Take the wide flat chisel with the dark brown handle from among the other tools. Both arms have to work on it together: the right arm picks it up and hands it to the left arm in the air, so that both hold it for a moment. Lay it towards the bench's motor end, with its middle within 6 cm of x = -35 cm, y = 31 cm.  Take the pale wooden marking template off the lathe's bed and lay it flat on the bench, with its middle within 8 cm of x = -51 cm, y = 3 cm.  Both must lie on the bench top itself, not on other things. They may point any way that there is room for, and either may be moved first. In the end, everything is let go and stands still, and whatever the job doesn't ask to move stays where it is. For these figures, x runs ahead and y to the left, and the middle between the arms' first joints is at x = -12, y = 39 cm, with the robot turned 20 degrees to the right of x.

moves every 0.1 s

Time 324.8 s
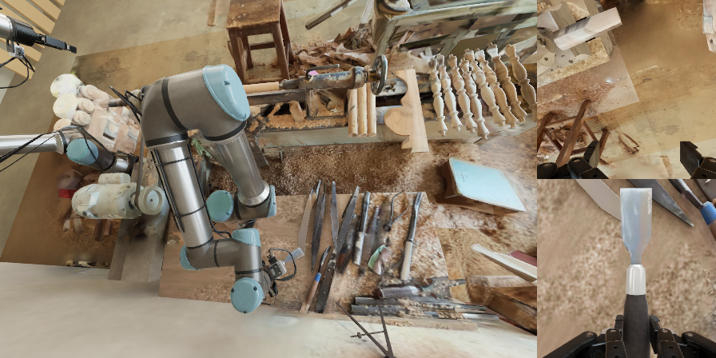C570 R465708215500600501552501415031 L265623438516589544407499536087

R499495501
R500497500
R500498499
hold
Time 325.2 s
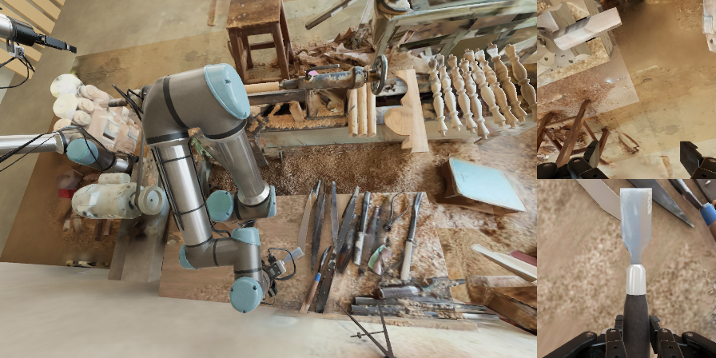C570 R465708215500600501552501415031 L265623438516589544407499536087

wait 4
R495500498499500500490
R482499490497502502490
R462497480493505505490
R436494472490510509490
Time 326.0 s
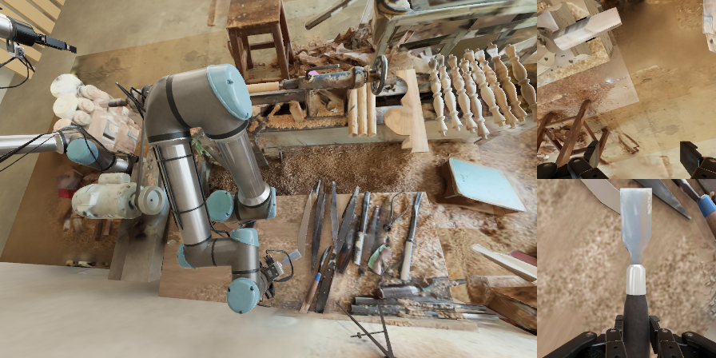C570 R461707212498600498551499414031 L265623438516589544407499536087

R409491467487514514490
R384486469486518519490
R364481478486522523490
R390484488490518519490
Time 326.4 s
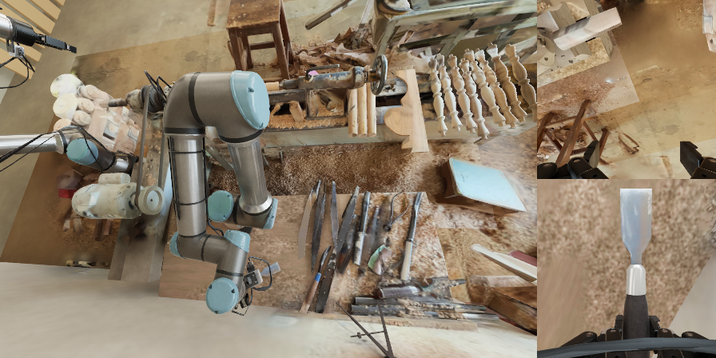C570 R436704204484598487539494408031 L265623438516589544407499536087

R381481501491520522490
R377477517494522524490
R368473534496526527490
R396477533498521522490
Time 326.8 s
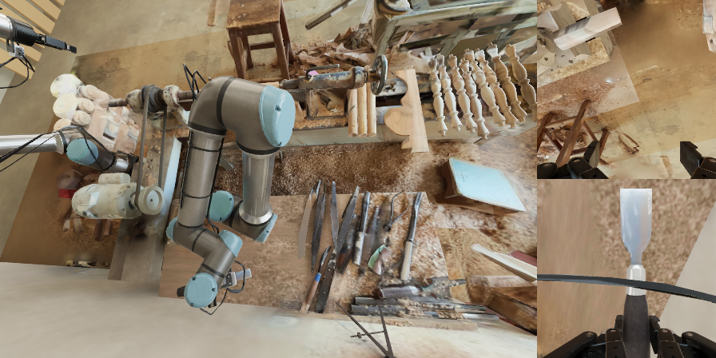C570 R411699204466593485526494404031 L265623438516589544407499536087

R400475545500523522490
R410475554502522521490
R417475560503523521490
R429477560504521518490
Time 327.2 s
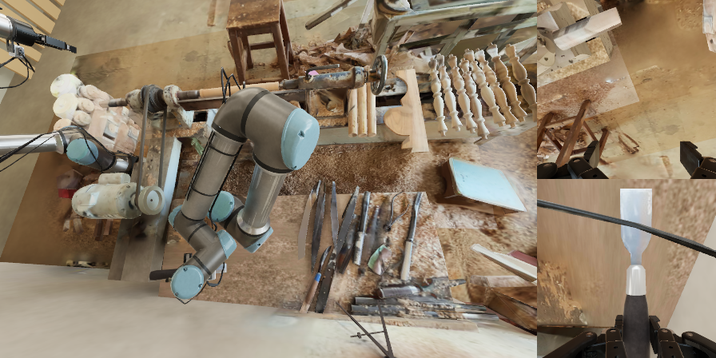C570 R386693214447585493508496400031 L265623438516589544407499536087

R448482550504517514490
R467488535503511509490
R482493522502507505490
R491497512501503503490
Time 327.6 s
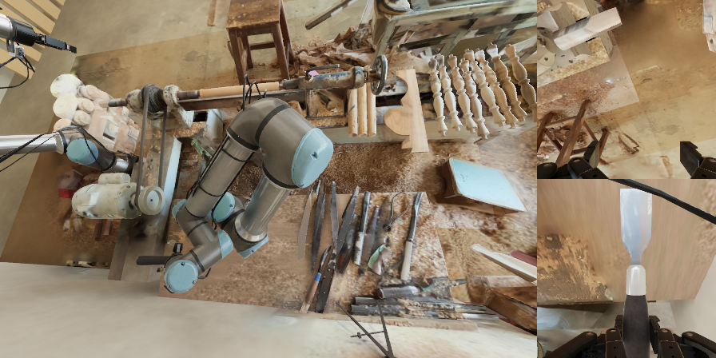C570 R374688225437578503495499400031 L265623438516589544407499536087

R496499506
R498500503
hold
hold
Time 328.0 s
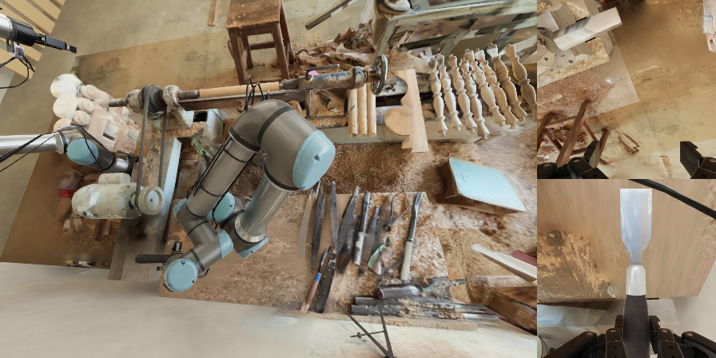C570 R373688226437577503494499400031 L265623438516589544407499536087

hold
L504500500
L515499500499503500500
L532499499497506500500
L554498497494510500500
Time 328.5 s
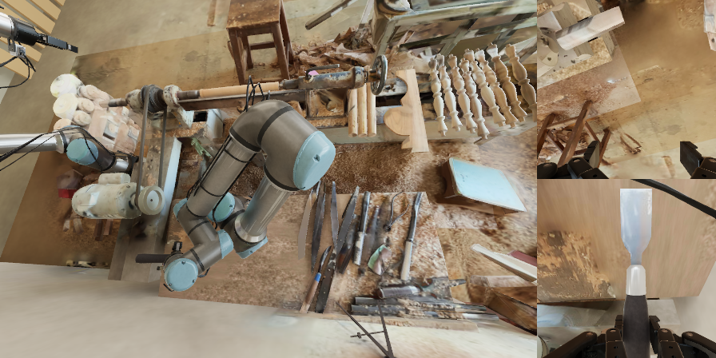C570 R373688227437577503494499400031 L268623438517589543407499538087

L579498493492514500500
L603498485490518501500
L625499474488521502500
L602500476490517501500
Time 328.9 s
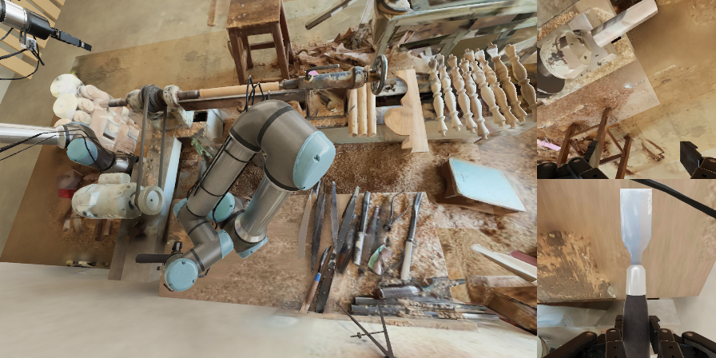C570 R373688227436577503494499400031 L286623436521591535412502548087

L615502462489519502500
L628504445488522504500
L604504451490518504500
L621506430489521505500
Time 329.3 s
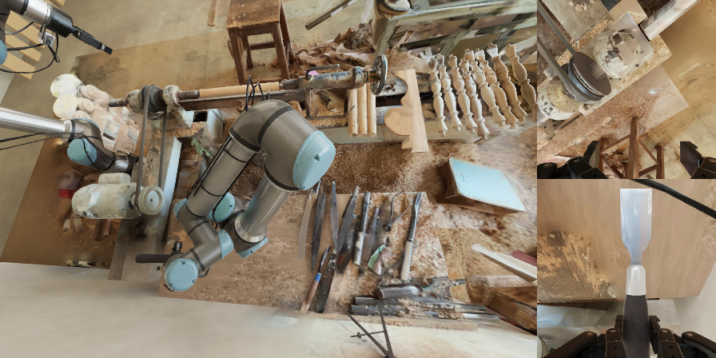C570 R373688227437577503494499400031 L318624426524595521422506563087

L589505444491516504500
L606509420490520506500
L580507436492515505500
L598512406491520508500
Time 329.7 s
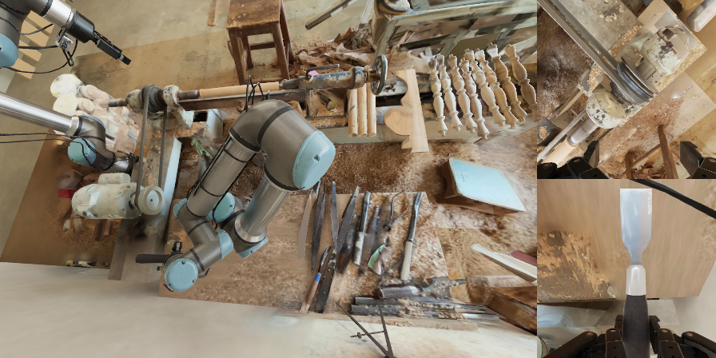C570 R373688226437577503494499400031 L342625410522597510432508573087

L574510424493515506500
L590515390492519509500
L568512412494515507500
L579518376493519510500
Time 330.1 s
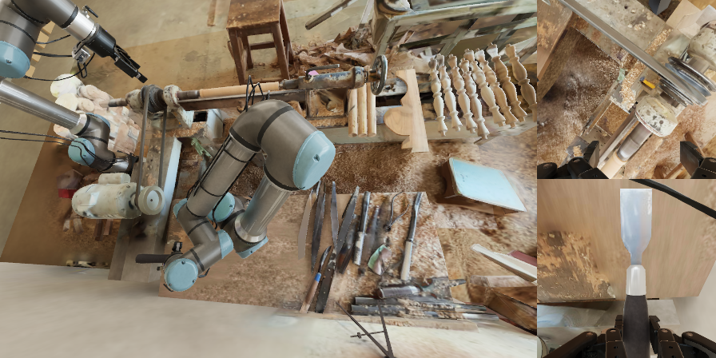C570 R373688226437577503494499400031 L362628388517599501443509582087

L558514401495515508500
L564521364494519511500
L546517393495515508500
L547524356495519511500
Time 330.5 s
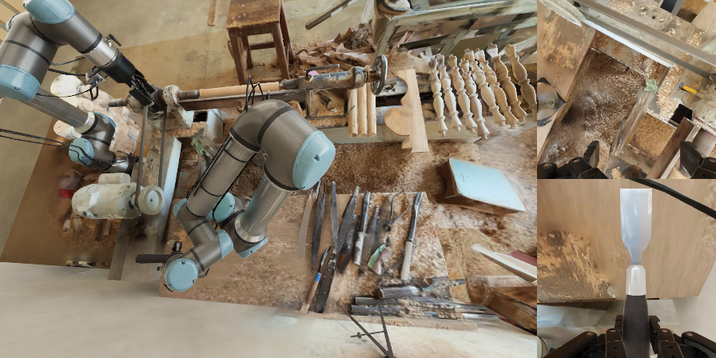C570 R373688226437577503494499400031 L376632364510599495453509588087

L533519388497515509500
L530526352497519511500
L520520385498514509500
L512528351498518511500
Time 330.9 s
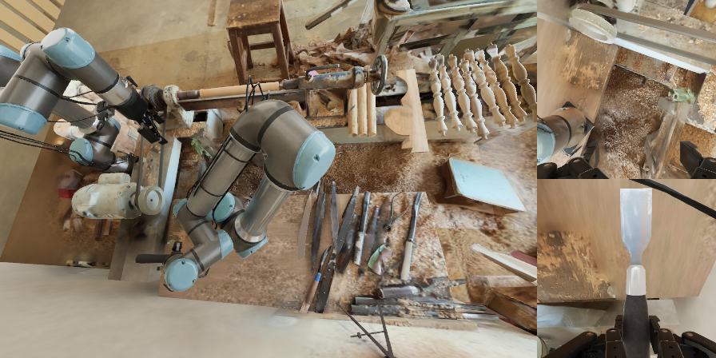C570 R373688226437577503494499400031 L386638330499600491467509594087

L506522385499513509500
L496529355500517511500
L493523389500513509500
L481529363501516510500
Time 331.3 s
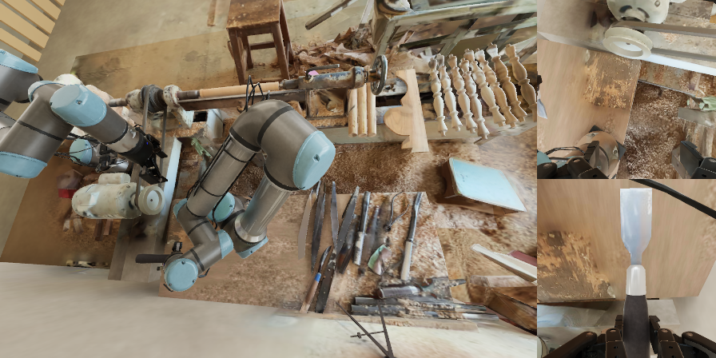C570 R373688226437577503494499400031 L386644299490599491478507597087

L482523396501512508500
L470529374502514509500
L474522404501511507500
L462528387502513508500
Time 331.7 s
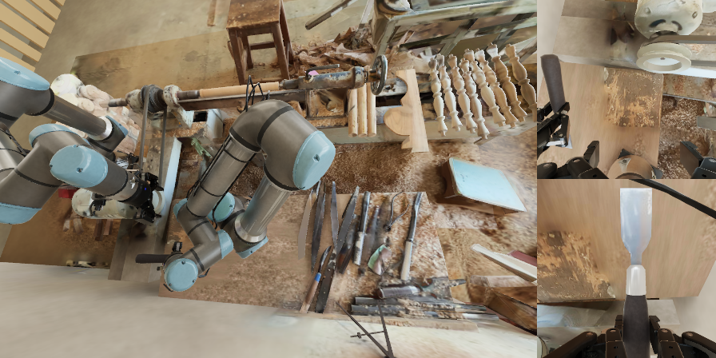C570 R373688226437577503494499400031 L381650271482598493489505599087

L451531379503514509500
L458526403503511507500
L451527402503512508500
L450526411504511507500
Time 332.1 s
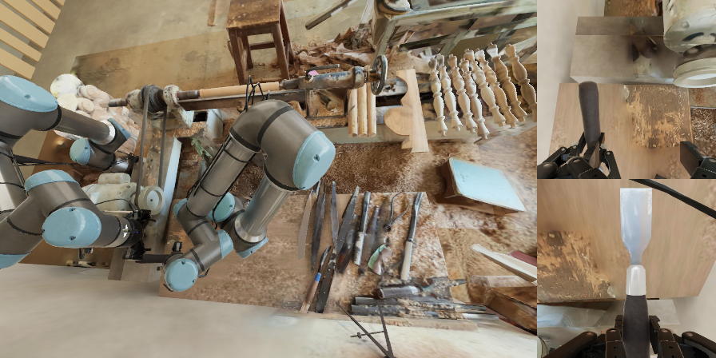C570 R373688226437577503494499400031 L371657246475597497499502600087

L452524420503510506500
L460519437503508505500
L472513458502505503500
L483508475501503502500
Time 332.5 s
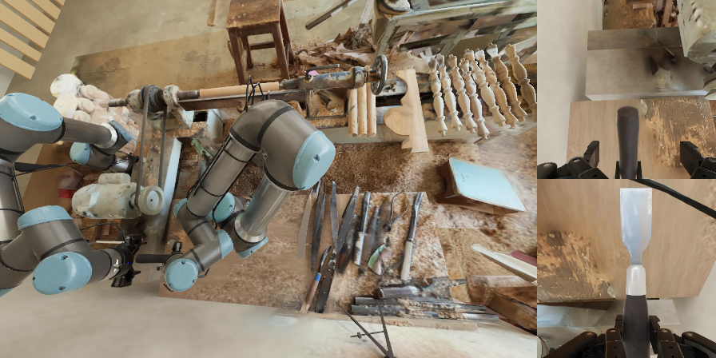C570 R373688226437577503494499400031 L362661230471596501506500600087

L491505487
L496503493
L498501497
L499501498
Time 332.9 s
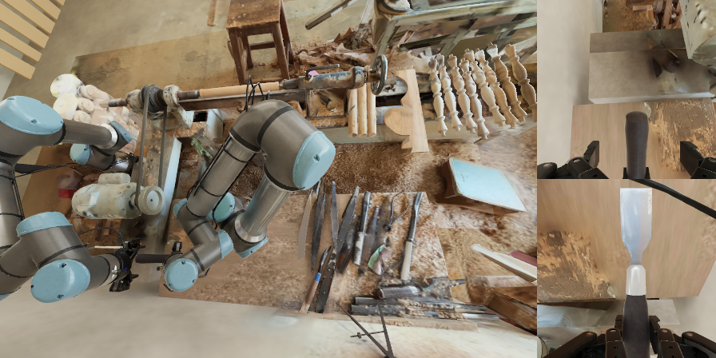C570 R373688226437577503494499400031 L360662228470595502507500600087

hold
hold
hold
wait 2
L499504501500500500469
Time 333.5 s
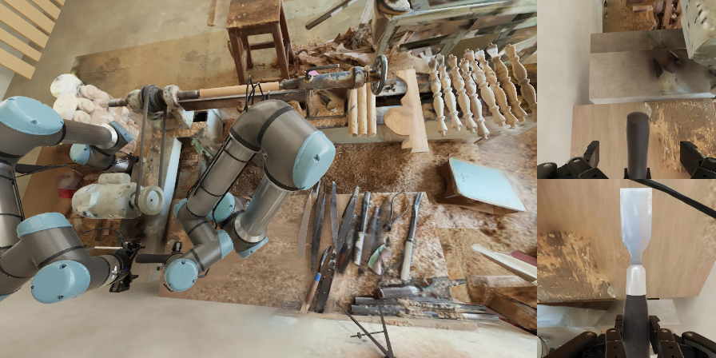C570 R373688226437577503494499400031 L360662227470595502507500600087

L498509501500499500469
L497512501500499500469
L496515502
L495513502500499500483
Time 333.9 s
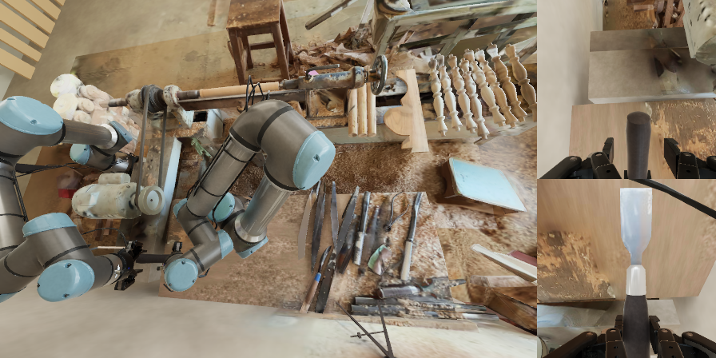C570 R373688226437577503494499400031 L360665227470595502506500600057

L495513502
L495512501
L496511501
L496510501
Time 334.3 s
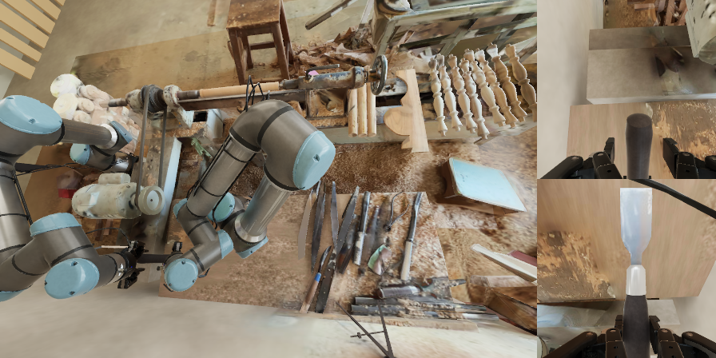C570 R373688226437577503494499400031 L359668228470595502506500600056

L497508501
L497507501
L497507501
L497506501
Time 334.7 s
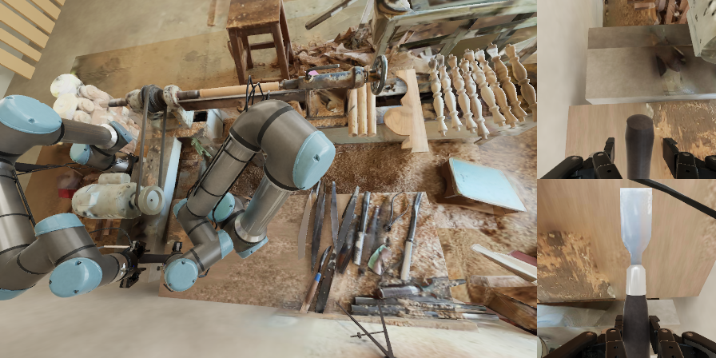C570 R373688226437577503494499400031 L358670228470595502506500600056

L497505501
L497505501
L498504501
L498504501
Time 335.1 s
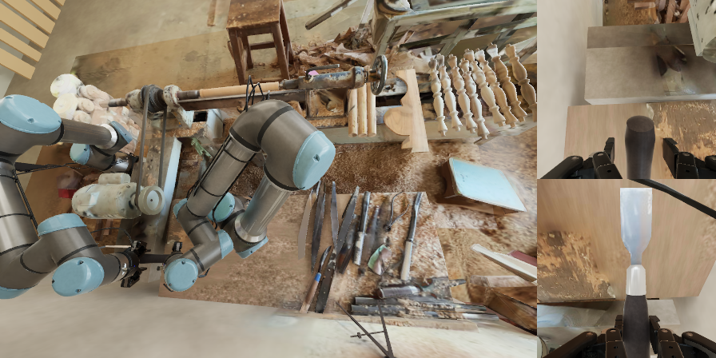C570 R373688226437577503494499400031 L357672228470595502506500600056

L498503501
L498503501
L498503501
L498503501
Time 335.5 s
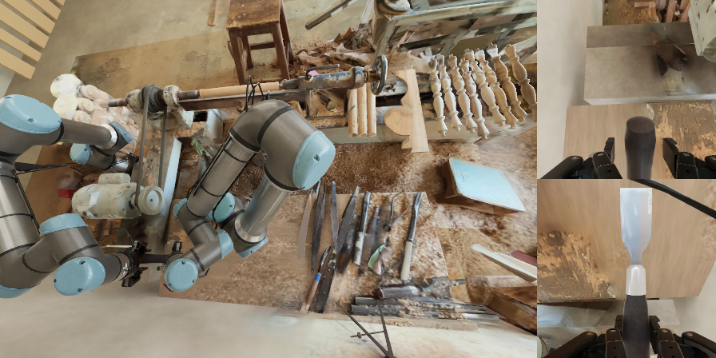C570 R373688226437577503494499400031 L357673228470595502506500600056

L498503501
L498503501
L498503501
L498503501
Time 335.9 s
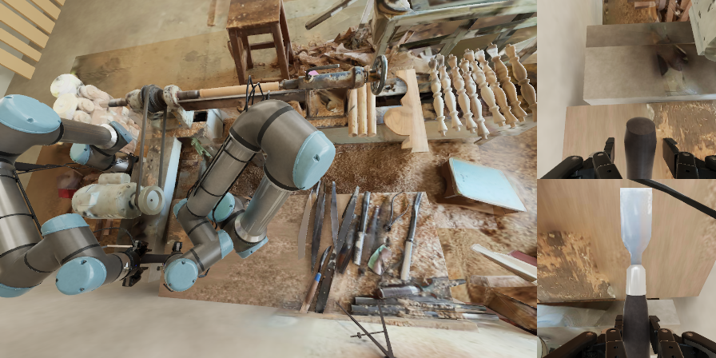C570 R373688226437577503494499400031 L357674228470595502506500600056

L499502501
L499502501
L499501501500499500460
L499500501500499500460
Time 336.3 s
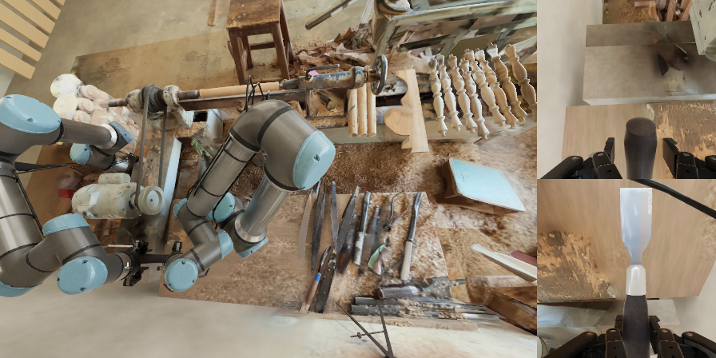C570 R373688226437577503494499400031 L357674228470595502505500600056

L499500501500500500460
hold
L499499501500500500460
L500499501500500500469
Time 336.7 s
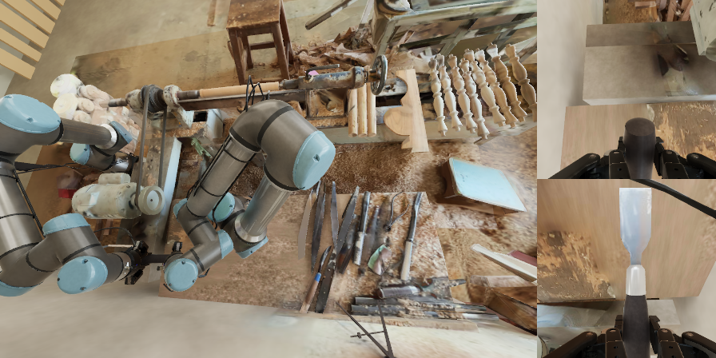C570 R373688227437577503494499400031 L357674228470595502505500600031

L500499501500500500469
L500499500500500500469
hold
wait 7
R501500500500500500540
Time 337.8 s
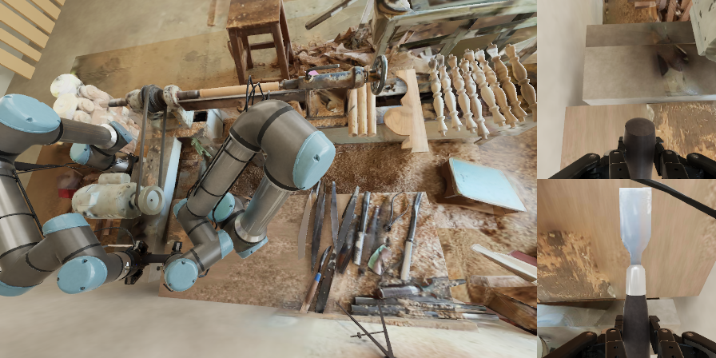C570 R373688227436577503494499400031 L357674228470595502505500600031

R501500500500500500540
R501500499500500500540
R501500499500500500540
R505495499500500500540
